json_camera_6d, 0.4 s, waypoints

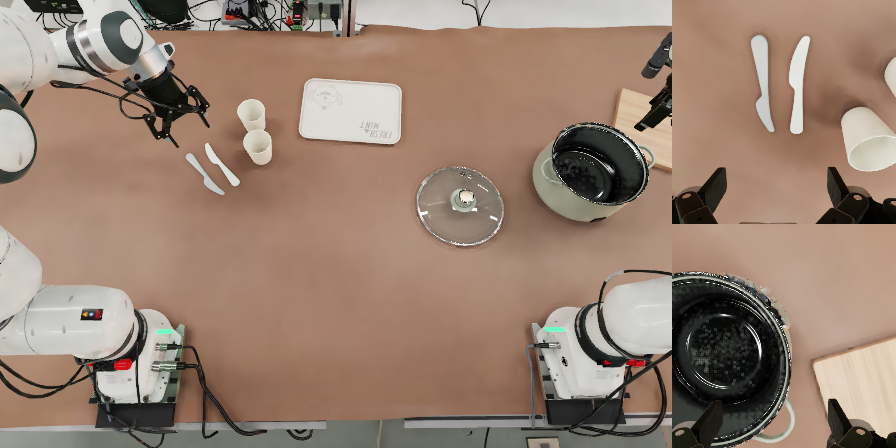R 759 -262 985, -1 36 93, 63 -72 29, 89. L -361 -220 1014, 29 64 71, 76 -61 24, 89. Camera 1033, 1 -36 -93
{"right": {"position": [0.759, -0.262, 0.985], "rotation": [-0.776, -0.592, 0.219, 0.631, -0.722, 0.285], "gripper": 0.089}, "left": {"position": [-0.361, -0.220, 1.014], "rotation": [-0.581, -0.467, 0.667, 0.759, -0.607, 0.236], "gripper": 0.089}}

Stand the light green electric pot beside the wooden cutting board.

{"done": true}
